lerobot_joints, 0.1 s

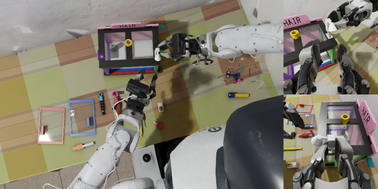R joints 29 -75 -65 -96 6 -13 -39, 428 54 232, 19 93 -32, 98 -20 0, 13. L joints 99 -32 -57 -132 55 16 3, 351 115 240, 80 -58 -18, -59 -81 0, 33. Camera 209 171 1185, 8 -1 -100, -25 -97 -1
{"right_j1.pos": 28.6, "right_j2.pos": -75.1, "right_j3.pos": -65.4, "right_j4.pos": -96.1, "right_j5.pos": 6.3, "right_j6.pos": -12.7, "right_j7.pos": -39.0, "right_grip.pos": 11, "left_j1.pos": 99.2, "left_j2.pos": -31.5, "left_j3.pos": -56.9, "left_j4.pos": -131.8, "left_j5.pos": 54.7, "left_j6.pos": 15.8, "left_j7.pos": 2.5, "left_grip.pos": 28}

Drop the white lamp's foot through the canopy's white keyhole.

{"right_j1.pos": 27.8, "right_j2.pos": -75.5, "right_j3.pos": -65.7, "right_j4.pos": -95.5, "right_j5.pos": 6.2, "right_j6.pos": -12.5, "right_j7.pos": -39.2, "right_grip.pos": 0, "left_j1.pos": 99.2, "left_j2.pos": -31.5, "left_j3.pos": -56.9, "left_j4.pos": -131.8, "left_j5.pos": 54.7, "left_j6.pos": 15.8, "left_j7.pos": 2.5, "left_grip.pos": 28}
